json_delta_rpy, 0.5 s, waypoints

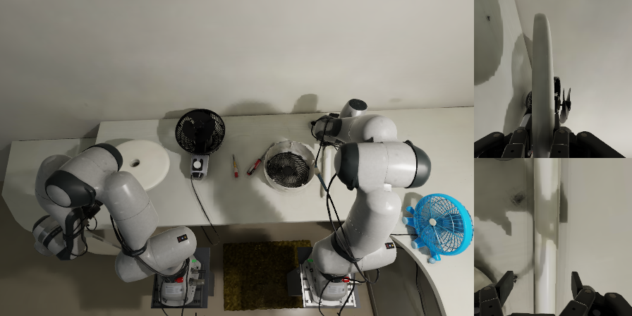R 525 -402 87, 0 1 -100, -18 -98 -1, 72. L 318 584 184, 82 -55 -12, 11 -6 99, 25. Camera -136 37 1275, 46 2 -89, 0 -100 -2

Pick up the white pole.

{"right": {"position": {"x": 0.0, "y": -0.3, "z": 0.0}}, "left": {"position": {"x": -2.2, "y": 2.0, "z": -86.4}, "rotation": {"roll": 2.6, "pitch": 3.1, "yaw": -0.2}, "grip": 0.00}}
